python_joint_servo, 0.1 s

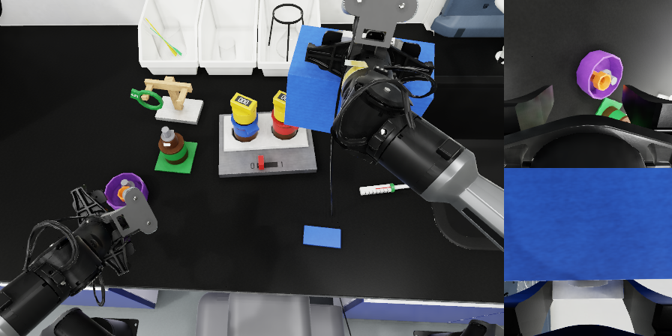R joints 44 91 -86 -62 59 76, 406 -135 335, 91 -19 -37, 21 98 2, 76. L joints -28 52 -24 38 49 12, 205 306 98, 56 22 -80, 69 42 60, 78. Camera -9 4 697, 48 6 -87, 4 -100 -4
right.servo_j([0.764, 1.586, -1.505, -1.089, 1.022, 1.331])
right.gripper.move(0.076)
left.servo_j([-0.495, 0.911, -0.419, 0.658, 0.857, 0.209])
left.gripper.move(0.078)

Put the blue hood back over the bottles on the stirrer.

right.servo_j([0.790, 1.686, -1.646, -1.047, 0.941, 1.239])
right.gripper.move(0.035)
left.gripper.move(0.079)
